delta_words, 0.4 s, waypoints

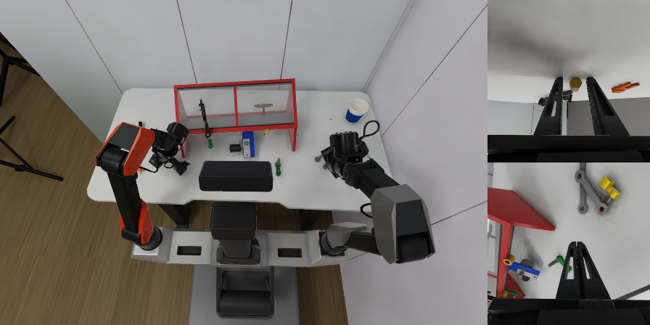R 273 766 434, 0 79 62, 49 54 -68, 0. L -355 878 511, -41 86 29, -55 1 -83, 27. Camera 892, -1 87 48, 100 2 0

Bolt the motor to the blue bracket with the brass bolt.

R right 0 L left 1 down 1 near 1 tipnear 1 close 27
